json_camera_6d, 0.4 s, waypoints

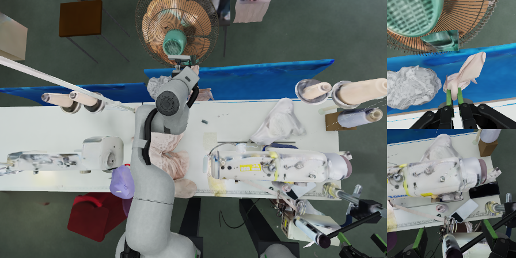R 472 307 456, 8 -43 90, 100 0 -9, 88. L -38 -233 742, 10 -47 87, 99 -1 -12, 10. Camera 912, -9 -6 -99
{"right": {"position": [0.472, 0.307, 0.456], "rotation": [-0.037, -0.902, -0.431, 0.996, 0.003, -0.092], "gripper": 0.088}, "left": {"position": [-0.038, -0.233, 0.742], "rotation": [-0.064, -0.881, -0.469, 0.993, -0.007, -0.121], "gripper": 0.010}}

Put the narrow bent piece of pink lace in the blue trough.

{"right": {"position": [0.472, 0.307, 0.456], "rotation": [-0.037, -0.902, -0.431, 0.996, 0.003, -0.092], "gripper": 0.088}, "left": {"position": [-0.027, -0.222, 0.897], "rotation": [-0.054, -0.899, -0.435, 0.995, -0.012, -0.098], "gripper": 0.000}}
